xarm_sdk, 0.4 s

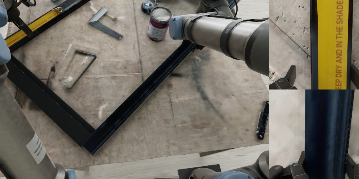R 617 -387 23, 4 -4 -100, -74 -67 0, 59. L 756 380 22, 15 -5 -99, -73 -68 -8, 87. Camera 79 -2 744, 41 -12 -90, -12 -99 7
right.set_servo_cartesian([617.0, -386.6, 22.8, -180.0, -3.0, -47.8])
right.set_gripper_position(571)
left.set_servo_cartesian([755.8, 379.8, 21.9, -175.5, -8.0, -47.9])
left.set_gripper_position(848)

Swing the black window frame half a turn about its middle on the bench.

right.set_servo_cartesian([603.1, -377.1, 24.7, -179.8, -2.5, -51.3])
right.set_gripper_position(181)
left.set_servo_cartesian([784.0, 380.8, 22.8, -175.4, -7.7, -51.2])
left.set_gripper_position(846)
